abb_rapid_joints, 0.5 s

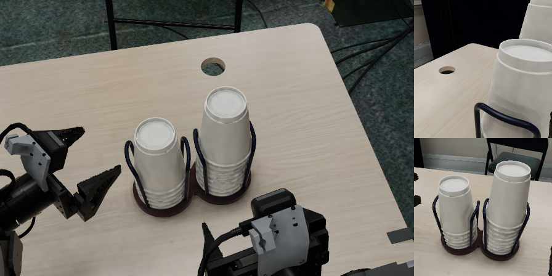R joints 91 82 65 -44 72 59, 156 -13 255, 95 16 -28, 17 -99 1, 94. L joints 0 94 27 58 57 7, 349 165 156, 53 -85 -7, -85 -53 1, 94. Camera -94 82 819, 55 -11 -83, -19 -98 0
T_ROB_R: MoveAbsJ [90.7,81.9,65.3,-44.4,71.5,59.2], vmax, fine, tool0;
T_ROB_R: g_MoveTo 93.9;
T_ROB_L: MoveAbsJ [-0.2,93.5,26.6,58.4,57.2,7.1], vmax, fine, tool0;
T_ROB_L: g_MoveTo 93.6;

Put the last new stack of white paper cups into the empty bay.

T_ROB_R: g_MoveTo 94.0;
T_ROB_L: MoveAbsJ [-0.1,92.8,25.9,58.2,56.8,7.1], vmax, fine, tool0;
T_ROB_L: g_MoveTo 93.8;
